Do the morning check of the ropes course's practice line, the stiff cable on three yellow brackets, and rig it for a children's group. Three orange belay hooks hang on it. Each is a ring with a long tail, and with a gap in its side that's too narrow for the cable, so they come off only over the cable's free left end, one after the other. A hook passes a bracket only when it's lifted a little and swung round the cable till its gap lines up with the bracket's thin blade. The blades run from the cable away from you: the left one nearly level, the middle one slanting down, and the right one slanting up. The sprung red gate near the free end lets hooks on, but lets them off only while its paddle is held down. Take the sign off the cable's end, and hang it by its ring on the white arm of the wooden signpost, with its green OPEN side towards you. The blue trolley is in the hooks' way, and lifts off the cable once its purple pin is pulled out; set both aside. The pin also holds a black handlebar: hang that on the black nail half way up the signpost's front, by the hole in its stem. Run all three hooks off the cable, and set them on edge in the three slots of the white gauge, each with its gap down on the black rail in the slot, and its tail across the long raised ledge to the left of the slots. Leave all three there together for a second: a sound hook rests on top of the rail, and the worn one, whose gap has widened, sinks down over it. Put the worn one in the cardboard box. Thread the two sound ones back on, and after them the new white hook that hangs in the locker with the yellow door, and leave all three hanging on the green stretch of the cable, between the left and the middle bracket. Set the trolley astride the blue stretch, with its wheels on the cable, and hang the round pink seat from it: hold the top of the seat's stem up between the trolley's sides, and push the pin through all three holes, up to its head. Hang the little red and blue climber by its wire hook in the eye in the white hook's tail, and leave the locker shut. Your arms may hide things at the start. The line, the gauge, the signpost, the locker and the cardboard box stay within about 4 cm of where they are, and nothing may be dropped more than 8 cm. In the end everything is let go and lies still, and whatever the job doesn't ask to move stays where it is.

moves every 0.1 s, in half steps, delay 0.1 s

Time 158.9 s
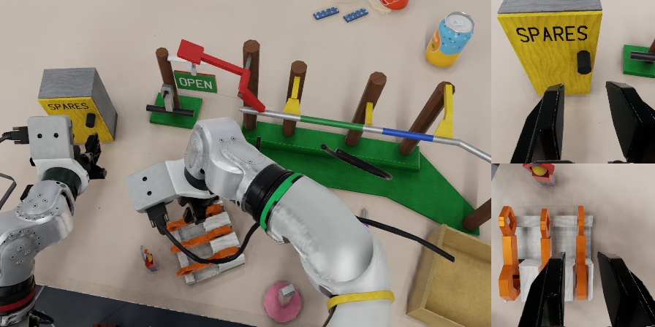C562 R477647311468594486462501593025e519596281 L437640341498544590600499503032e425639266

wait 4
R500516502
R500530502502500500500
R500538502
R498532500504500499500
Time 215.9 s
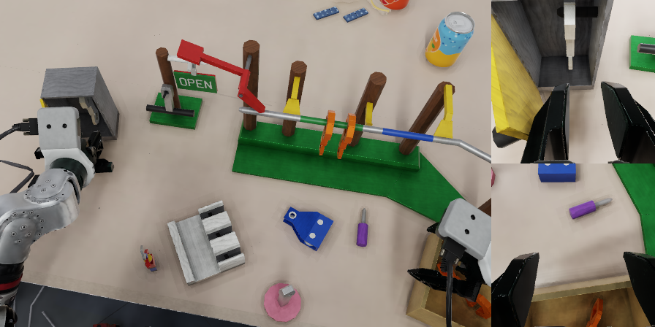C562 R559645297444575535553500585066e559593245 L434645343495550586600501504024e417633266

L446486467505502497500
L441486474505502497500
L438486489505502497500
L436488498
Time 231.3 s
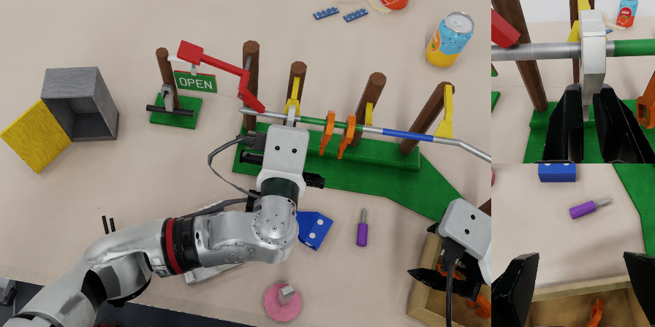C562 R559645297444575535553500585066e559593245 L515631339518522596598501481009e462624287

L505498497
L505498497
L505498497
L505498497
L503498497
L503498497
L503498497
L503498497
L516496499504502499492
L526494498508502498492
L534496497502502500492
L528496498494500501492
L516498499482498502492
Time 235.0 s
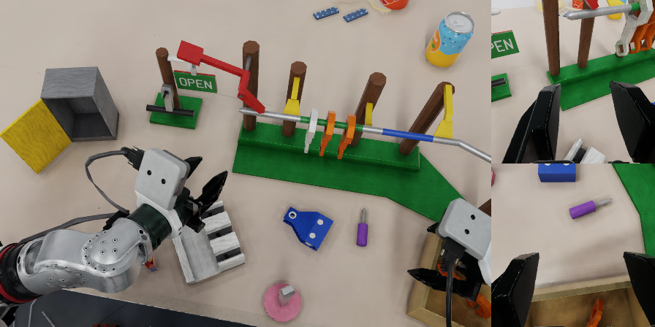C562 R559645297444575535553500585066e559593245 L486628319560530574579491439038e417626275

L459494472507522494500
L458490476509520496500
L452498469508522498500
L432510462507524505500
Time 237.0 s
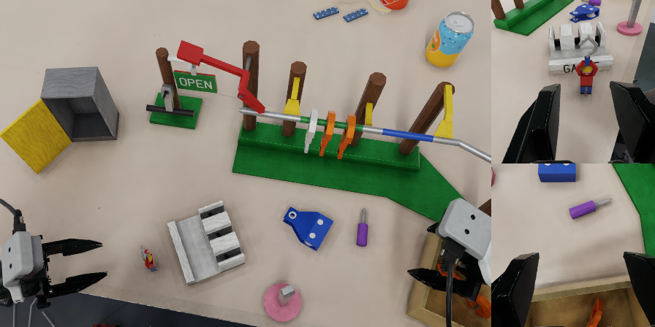C562 R559645297444575535553500585067e559593245 L452647294592531526527501404038e402617238

L505536493495502505500
L501530496495500505500
L501526496495500503500
L501524496495500505500
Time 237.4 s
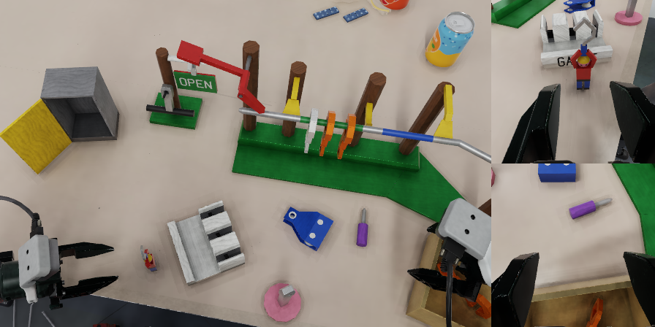C562 R559645297444575535553500585067e559593245 L454651294592533523524501403038e403620240

L501524496
L501524496495500505500
L497520495
L495514495
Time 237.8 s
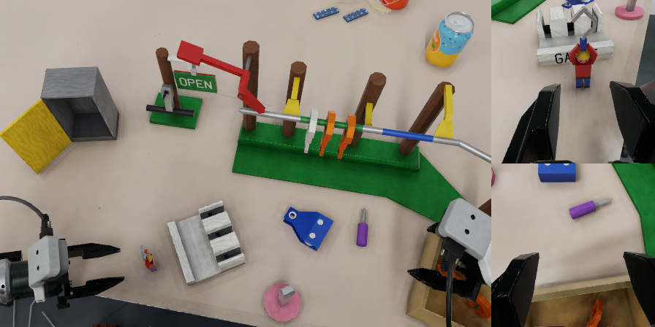C562 R559645297444575535553500585067e559593245 L456654294591534522523501403038e404621241

L492510493
L493508495
L493508495
L493508495
L493508495
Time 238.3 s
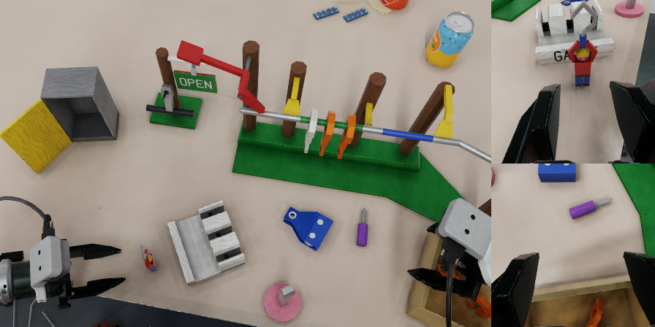C562 R559645297444575535553500585067e559593245 L455654294591534522524500403038e404621241

L495504497
L498502498
hold
hold
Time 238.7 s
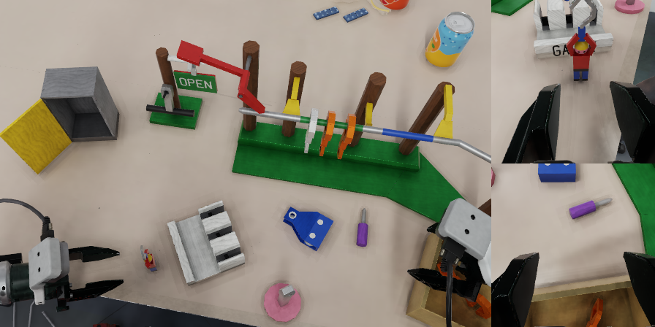C562 R559645297444575535553500585067e559593245 L455655293591536522524499403038e404621241

hold
L517506504502502500500
L533510509
L530510508
L529510504
L528510504
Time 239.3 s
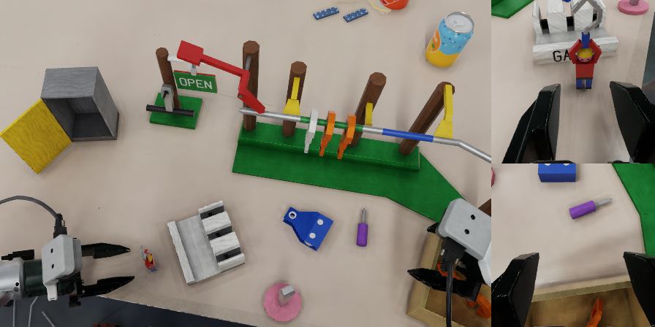C562 R559645297444575535553500585067e559593245 L459657295591536522524500403038e405623243

L530508506
L525508503
L521506502
L521504502
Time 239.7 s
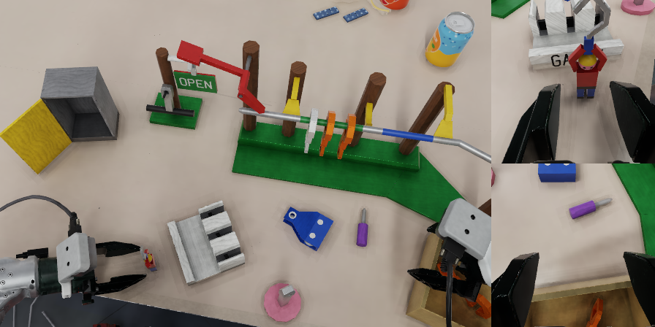C562 R559645297444575535553500585067e559593245 L463659296591536522524500403038e406625244

L521502504
L521502504
L519502502
L514500499
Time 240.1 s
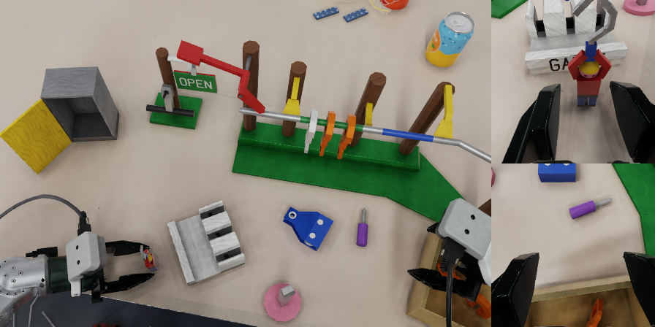C562 R559645297444575535553500585067e559593245 L465659297591536522524500403038e406627245

L510498498
L508496498
L506496501
L506496501
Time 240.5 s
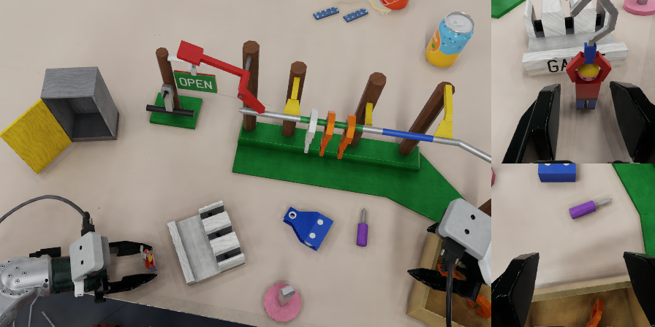C562 R559645297444575535553500585067e559593245 L466660297591536522524500403038e406627245

L504498499
hold
hold
hold
L502498500500502498470
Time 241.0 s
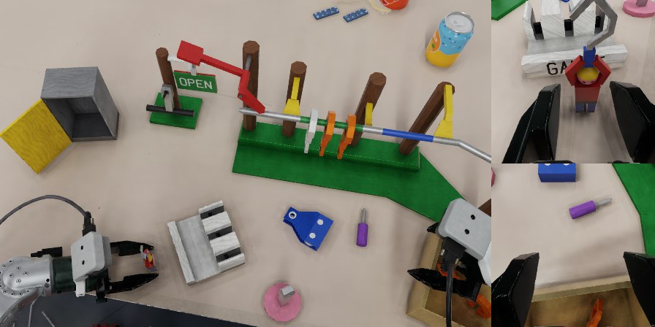C562 R559645297444575535553500585067e559593245 L466659297591535522523500403038e407627246

L500498500500502498470
L500500502500500500481
L498502500500500500489
L498502500500500500489
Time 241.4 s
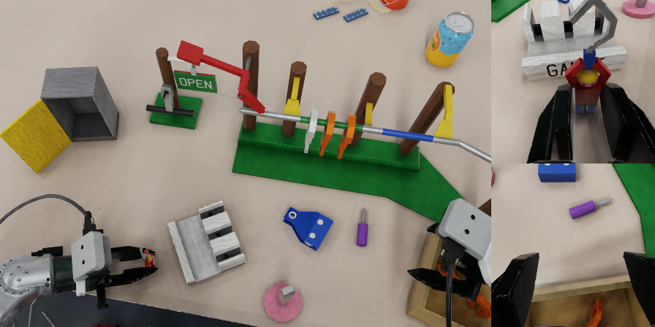C562 R559645297444575535553500585067e559593245 L466659297591535521523500403020e407627246

L500500500500500500489
L505474503
L511448506
L532438517498496502490
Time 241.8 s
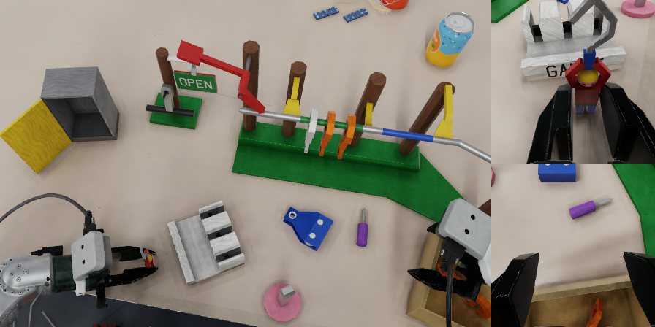C562 R559645297444575535553500585067e559593245 L467656297591536521522501402020e406626248

L553446527497492503490
L566456531495492503490
L544476515493496504490
L545484517493494504490
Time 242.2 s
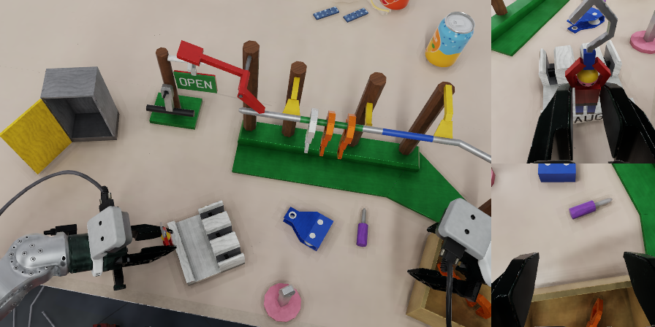C562 R559645297444575535553500585067e559593245 L477647302590537524525501403020e406625255

L552484523495492505490
L568476530495492503490
L544492515493494504490
L545502517493492504490
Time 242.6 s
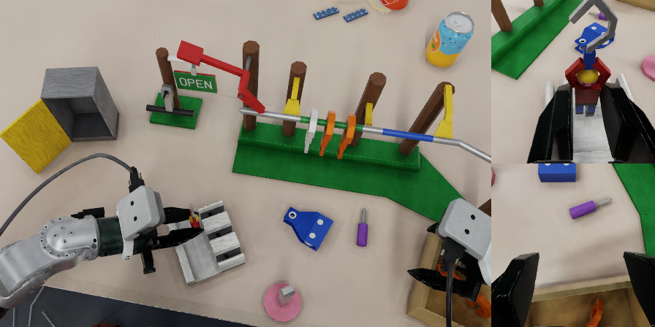C562 R559645297444575535553500585067e559593245 L486643307588539527529500404020e411628264

L555504525497490503490
L571500536498490500490
L544510523497492503490
L542516526498490502490
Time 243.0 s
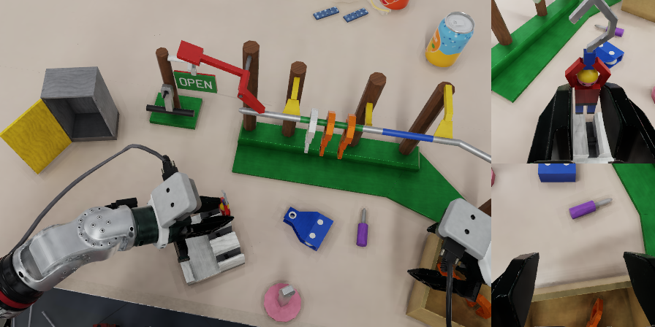C562 R559645297444575535553500585067e559593245 L497643311587539530533498406020e420632272

L552516532500488500490
L571516542503486497490
L544516531502490502490
L542516532504490501490
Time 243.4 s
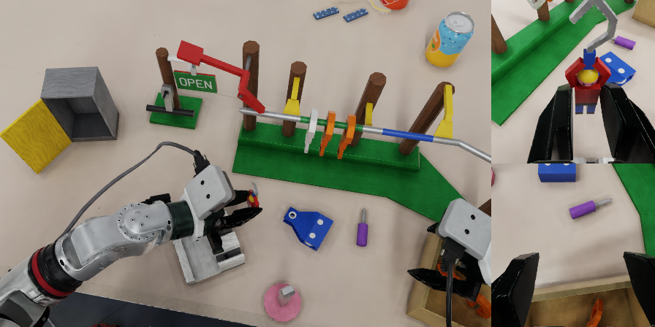C562 R559645297444575535553500585067e559593245 L507647316585539535539497408020e431635276

L553512536506490499490
L568514538507488496490
L548512531506490499490
L539510526506492499490
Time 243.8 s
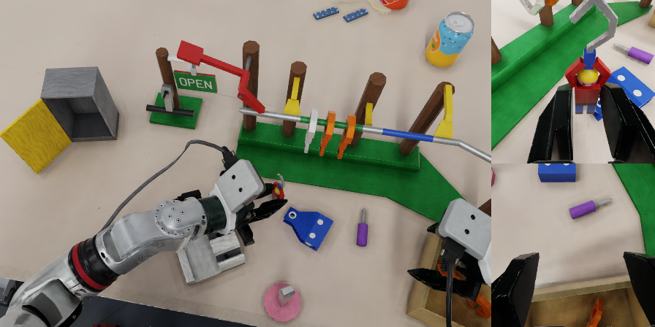C562 R559645297444575535553500585067e559593245 L516650320583538540544497410020e438636278

L536502523506494499490
L539500520505494497490
L531500520506494499490
L526496517505496497490
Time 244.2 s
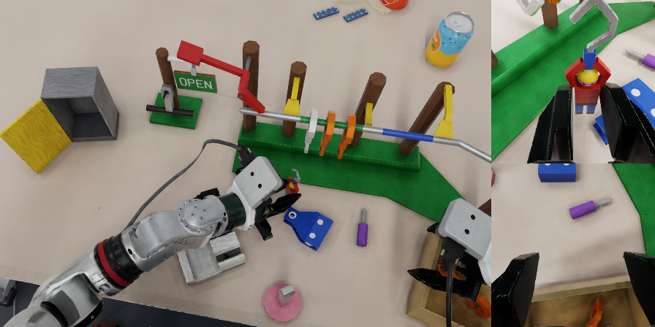C562 R559645297444575535553500585067e559593245 L521653324582538543548497412020e444637279

L524492515507498496490
L523490511507498496490
L523490509506498499490
L523490509506498499490
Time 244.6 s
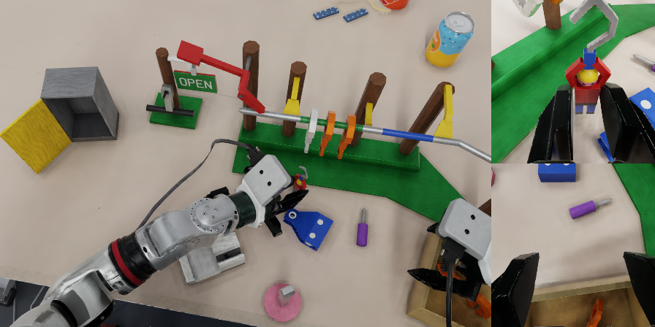C562 R559645297444575535553500585067e559593245 L524654326581537546550498414020e447636279

L521490510506500499490
L518488506505500497490
L513486503505502497490
L511484502505502497490
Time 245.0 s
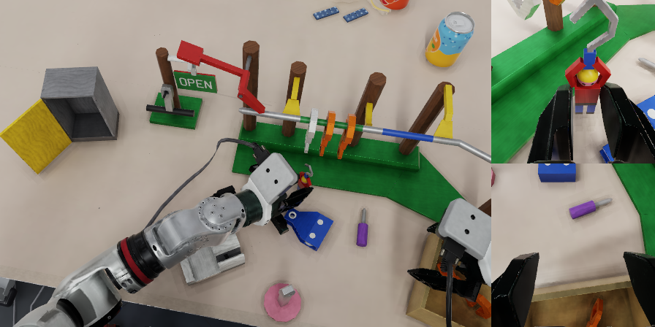C562 R559645297444575535553500585067e559593245 L525654327580537547551498414020e449636280

L510484500506502499490
L508484500506502499490
L510484500506502499490
L508486498
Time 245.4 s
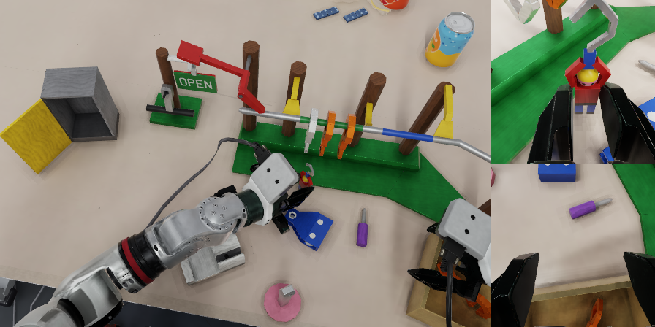C562 R559645297444575535553500585067e559593245 L525653327581536547551499414019e449636280

L504490499
L502494500
hold
L500500502500500500491
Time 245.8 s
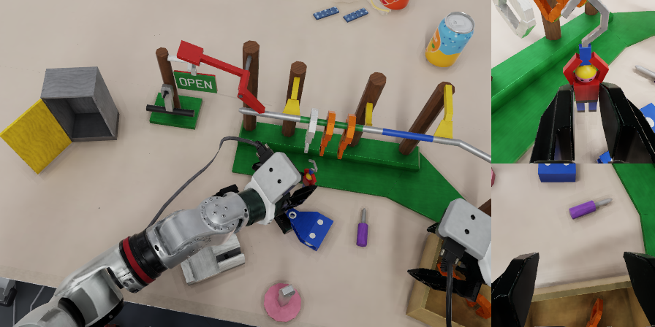C562 R559645297444575535553500585067e559593245 L526652327581535547550500414016e450636280

L500502500500500500492
L500502500500500500493
L500502510498500498493
L500504518
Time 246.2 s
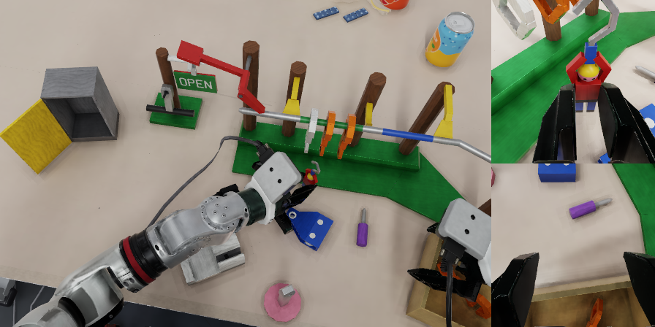C562 R559645297444575535553500585067e559593245 L526652327581535548551500414016e450635280

L500504520
L500502518496500499490
L501502516
L501500516
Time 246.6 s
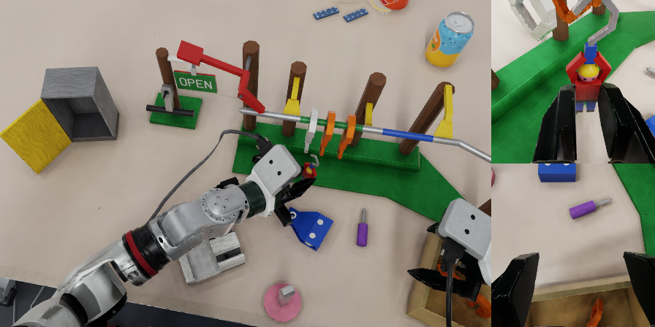C562 R559645297444575535553500585067e559593245 L526653331581536547551499414016e451634282

L501500516
L501500516
L500500510
L501500504
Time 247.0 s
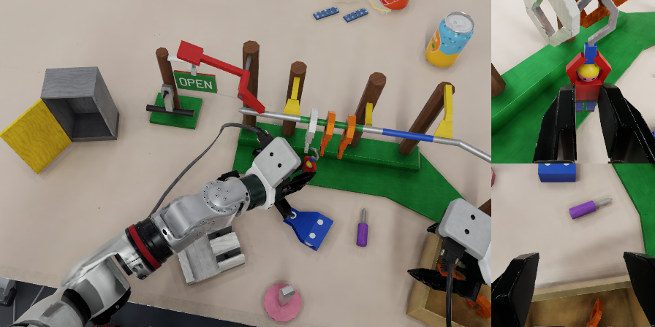C562 R559645297444575535553500585067e559593245 L526653333581536547551499414016e452633283

hold
hold
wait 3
L501498506500492498490
L502498510500484500490
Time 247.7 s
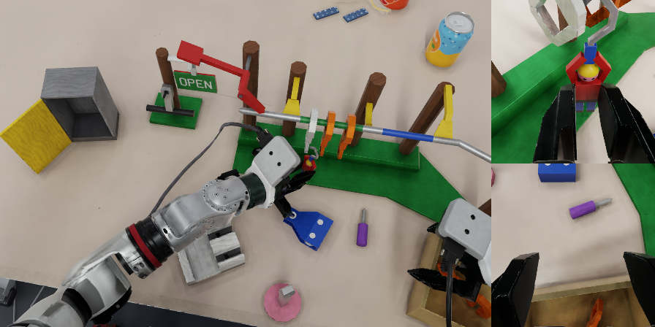C562 R559645297444575535553500585067e559593245 L527653333580535548552498415016e453633282

L498500511502476500490
L494504510500474502490
L493502508500474502490
L493502506500474502490
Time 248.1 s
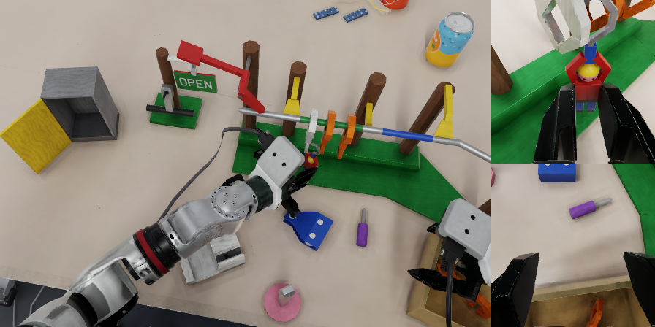C562 R559645297444575535553500585067e559593245 L527653335574535558563498422016e455634281

L491508506500474502490
L489510506500476502490
L489514506500480502490
L487516507500484502490
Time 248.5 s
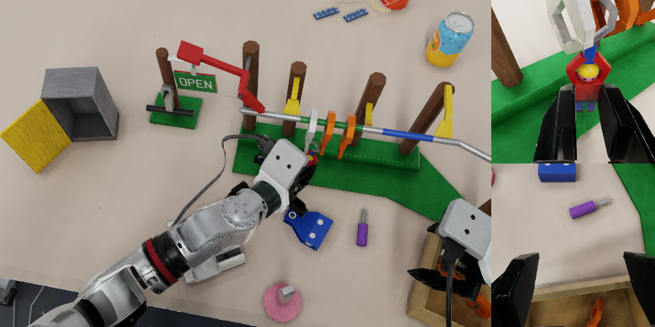C562 R559645297444575535553500585067e559593245 L526653336565535568573498432016e457635279

L489518506500488502490
L491518504500490502490
L494514501500494502490
L496510499
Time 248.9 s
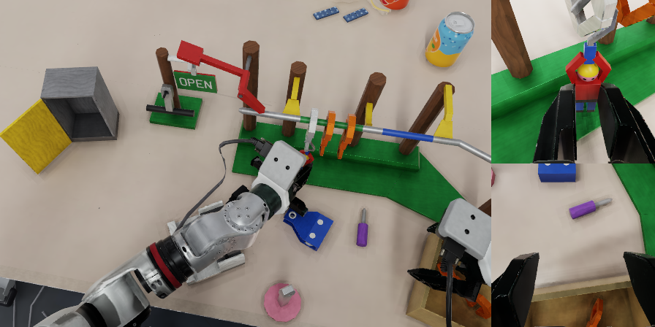C562 R559645297444575535553500585067e559593245 L524655337560535572577498436016e458636278

L497508497
L497506497
L497506497
L499504496
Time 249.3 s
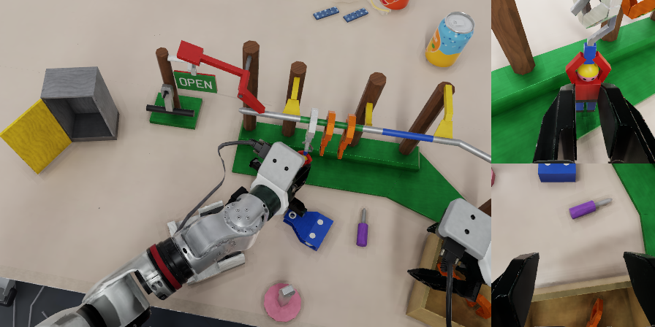C562 R559645297444575535553500585067e559593245 L524656338560535572577498437016e458636277

hold
hold
hold
hold
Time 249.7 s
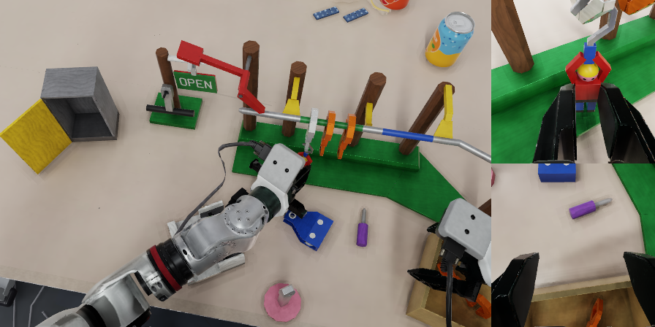C562 R559645297444575535553500585067e559593245 L524656337560535572577499436016e458636277

hold
L500504500
L500502500498500500520
L500502502498500500520
L500502500498500500515
hold
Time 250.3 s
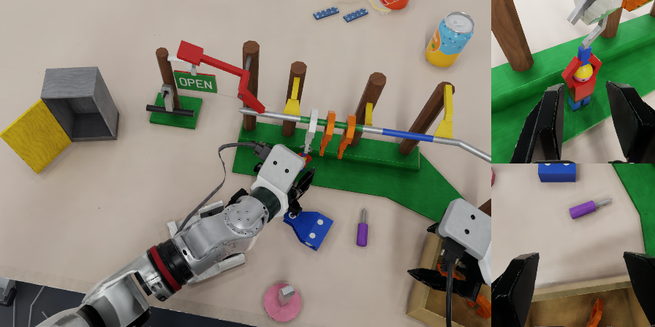C562 R559645297444575535553500585067e559593245 L524656337560536572577499437034e458636277

hold
hold
hold
L486486485502510500500
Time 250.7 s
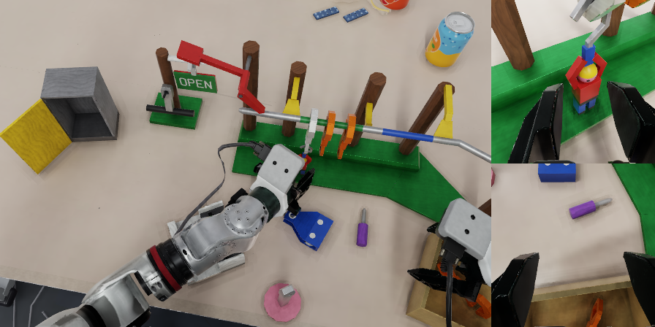C562 R559645297444575535553500585067e559593245 L523656337560536572577499436034e455637277

L470474468502520500500
L452454441495516497466
L446444422489508494466
L440446431488498492479
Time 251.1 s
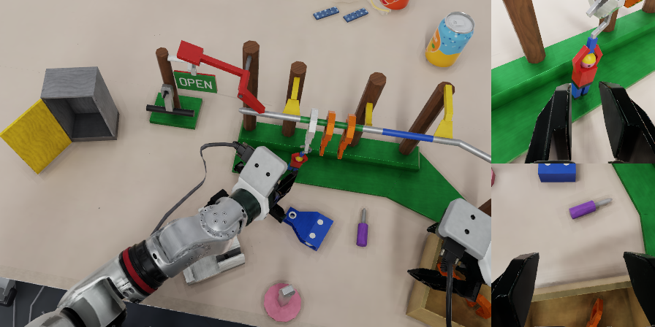C562 R559645297444575535553500585067e559593245 L515649328565537567573496432001e447639275

L430456452493492495500
L429470464493490497500
L423480476496490499500
L417490487498490500500
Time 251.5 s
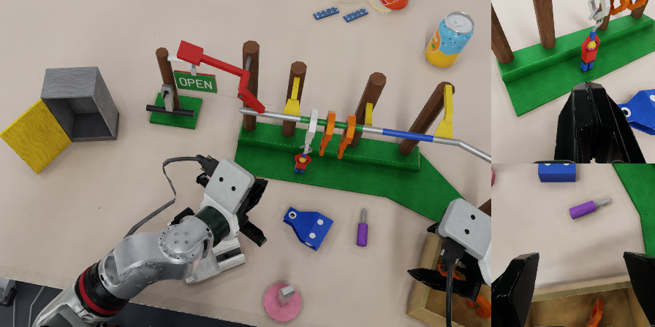C562 R559645297444575535553500585067e559593245 L502644322561538569577493436000e438642270

L413496495498490500500
L416500498498490500500
L416502502498492500500
L415504504500492502500
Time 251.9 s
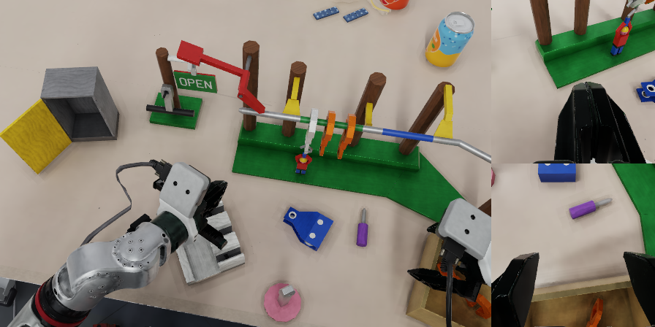C562 R559645297444575535553500585067e559593245 L486645323556540573581495441000e428641264

L415504506500490500500
L415502506502490500500
L416500508502490500500
L412500509502490502500
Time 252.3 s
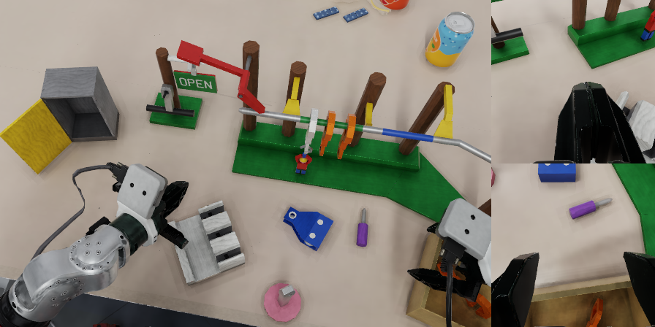C562 R559645297444575535553500585067e559593245 L473646323552540575583496445000e419638259

L412500509502490502500
L410502510502488502500
L408502512502488502500e456462458
L406502512502488502500e461460461
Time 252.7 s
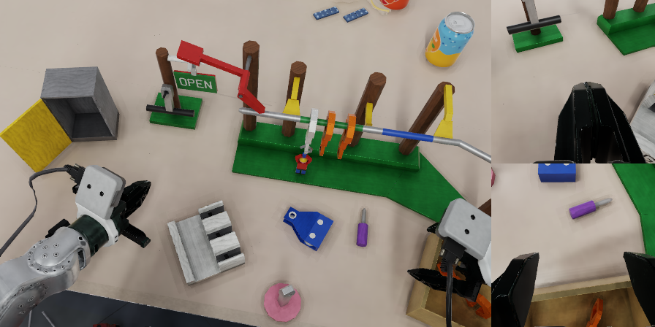C562 R559645297444575535553500585067e559593245 L459647324547540578586497449000e412633251

L408502512502488502500
L408502512502488502500
L404502511503488503500
L400502512503488505500
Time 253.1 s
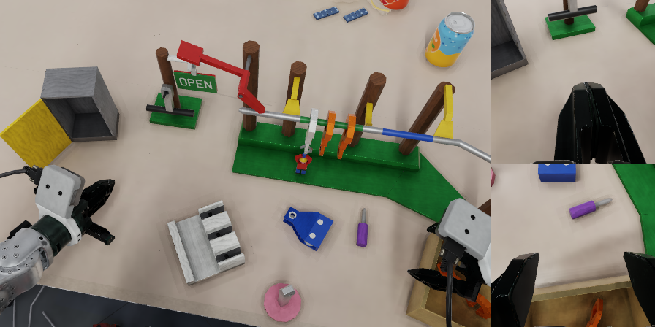C562 R559645297444575535553500585067e559593245 L443648325543540581589497454000e407628245

L398502512504486507500
L398502512504486507500
L398502510502488508500
L395502509502488508500
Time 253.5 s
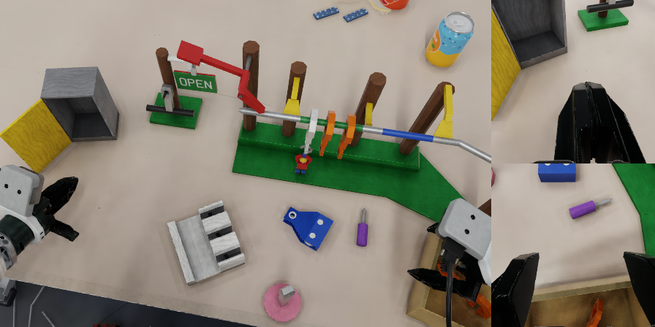C562 R559645297444575535553500585067e559593245 L429648327538540584591498459000e406626243

L395502509502486508500
L395504507502486508500
L395504507502486508500
L393502507500486508500
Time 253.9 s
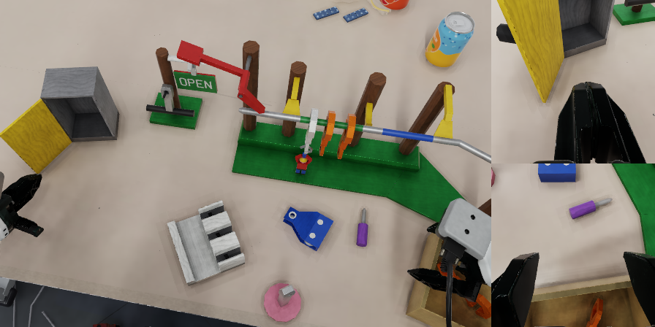C562 R559645297444575535553500585067e559593245 L416649328533539586593500464000e405624243

L395500509502486508500
L421490534497480505500
L446484555490476500500
L470490541488482501500
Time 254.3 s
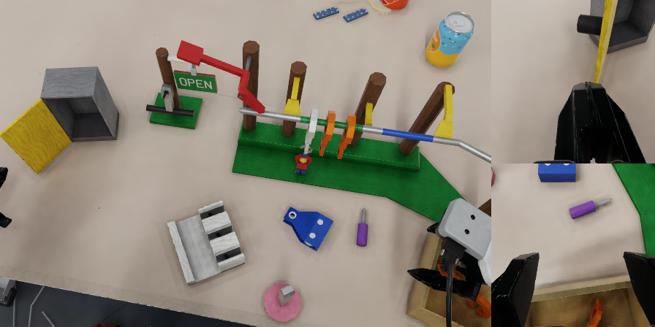C562 R559645297444575535553500585067e559593245 L404647336525540588596501473000e404623248

L475506509489486498500
L487518515494492501500
L498520537
L509528539
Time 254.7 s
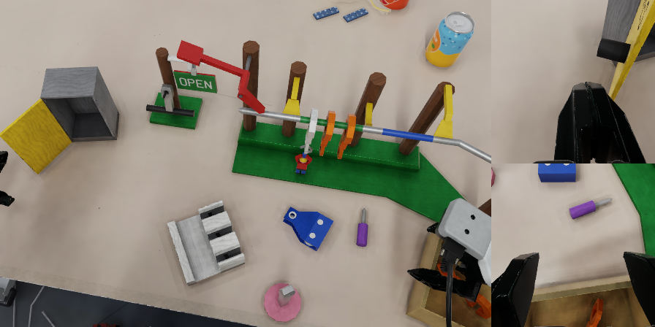C562 R559645297444575535553500585067e559593245 L406649342524541588597498475000e405624254

L510536526497494505500
L527526492497496505500
L539514465497496505500
L531498465
